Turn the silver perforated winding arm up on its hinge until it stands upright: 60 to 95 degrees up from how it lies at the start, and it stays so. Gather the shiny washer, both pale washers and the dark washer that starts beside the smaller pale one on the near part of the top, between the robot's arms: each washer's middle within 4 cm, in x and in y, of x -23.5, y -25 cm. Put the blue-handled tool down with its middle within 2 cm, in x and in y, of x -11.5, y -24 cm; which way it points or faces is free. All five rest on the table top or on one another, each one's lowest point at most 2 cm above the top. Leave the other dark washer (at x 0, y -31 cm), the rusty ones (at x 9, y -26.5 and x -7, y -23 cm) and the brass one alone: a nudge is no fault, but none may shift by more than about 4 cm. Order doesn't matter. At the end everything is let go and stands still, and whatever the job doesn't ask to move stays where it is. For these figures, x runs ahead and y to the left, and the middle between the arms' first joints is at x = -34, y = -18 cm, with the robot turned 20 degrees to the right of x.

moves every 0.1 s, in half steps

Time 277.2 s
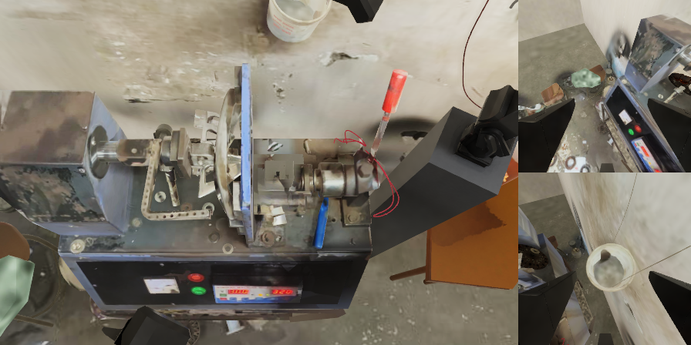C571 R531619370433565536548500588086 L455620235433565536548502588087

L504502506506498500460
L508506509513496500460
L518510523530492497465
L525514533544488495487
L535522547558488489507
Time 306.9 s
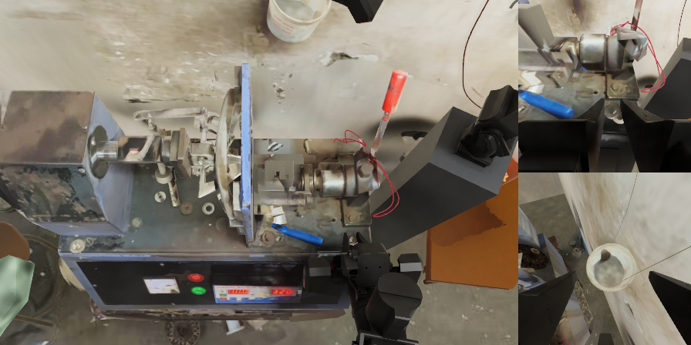C571 R531619370433565536548500588086 L544682283496551586600500505016

L524528503
L506514502
L504504501
hold
hold
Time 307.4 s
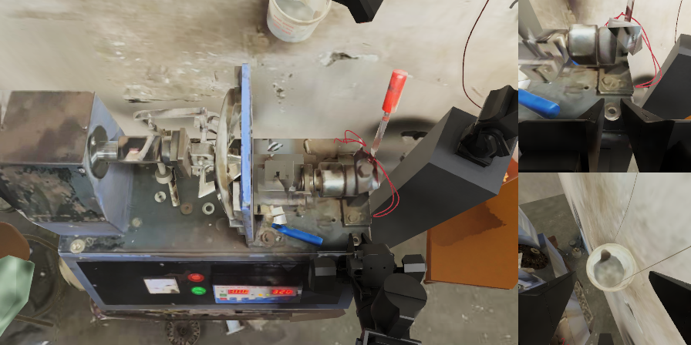C571 R531619370433565536548500588086 L546684284496550586600500504016

hold
L500498500502502501540
L500498500502502501540
L501492496500500500540
L499478496500500500537
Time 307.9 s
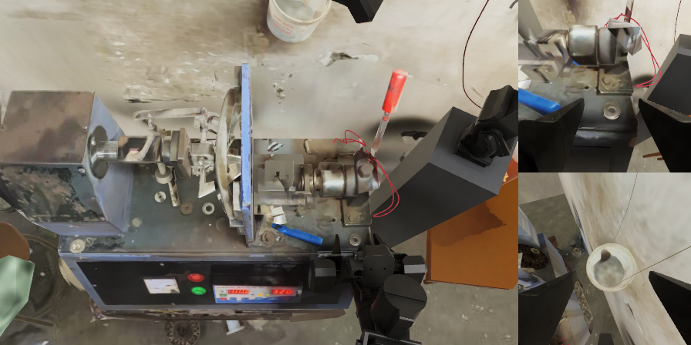C571 R531619370433565536548500588086 L546684283497550586600500504065

L485472487500500500522
L470470476500498500507
L440468464499492502500
L415470456497488503500
L396478456497484503500
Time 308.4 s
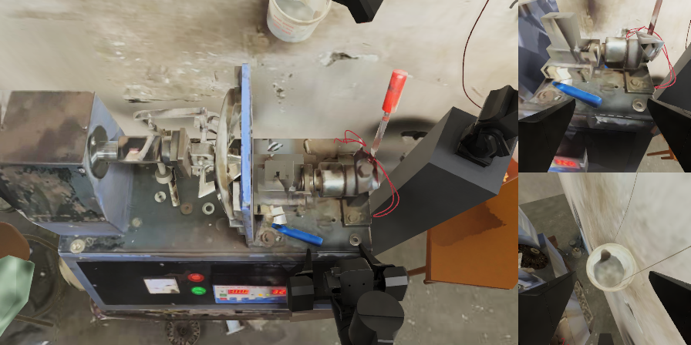C571 R531619370433565536548500588086 L532676275490552585599501511086

L387488460497480503500
L381494466495478503500
L378498469495478503500
L380502483497482503500
L376504494499482504500
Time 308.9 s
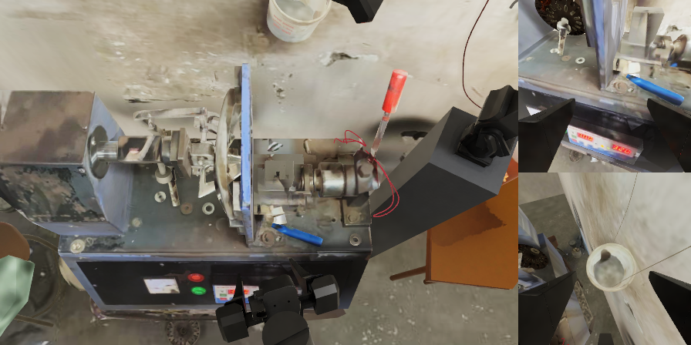C571 R531619370433565536548500588086 L502676268474555579595503530086

L377508511501488504500
L379512522503494505500
L382514540503502505500
L386514554503506505500
L407508563501510504500
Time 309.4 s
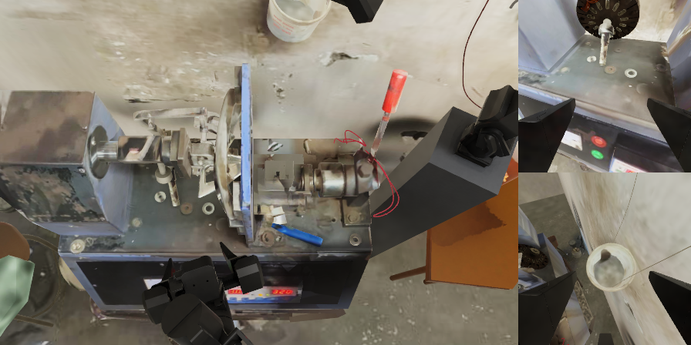C571 R531619370433565536548500588086 L473680277471554579595505531086

L424506566499512504500
L453502554499512504500
L471498537499508502500
L491500516
L498500506
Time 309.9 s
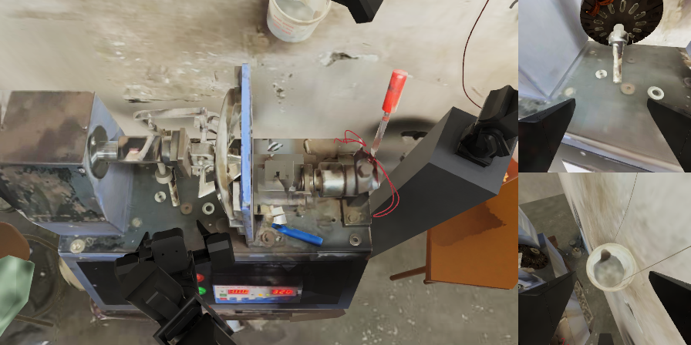C571 R531619370433565536548500588086 L464681286476555580597506525086

hold
hold
hold
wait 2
L504502514502504501500
L507504525500506500500
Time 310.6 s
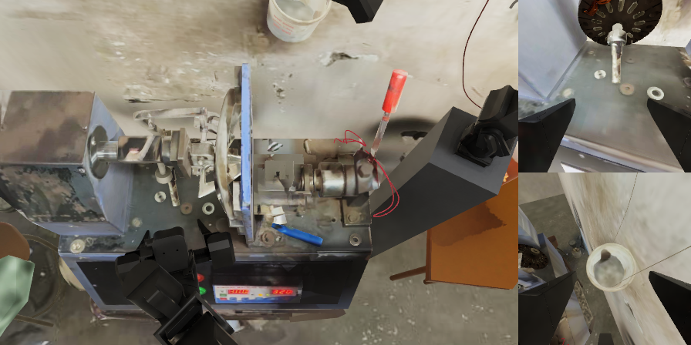C571 R531619370433565536548500588086 L464682288477554581597506524086

L510506541501508503500
L513508546501510503500
L512510533499508502500
L507508517
L506506496
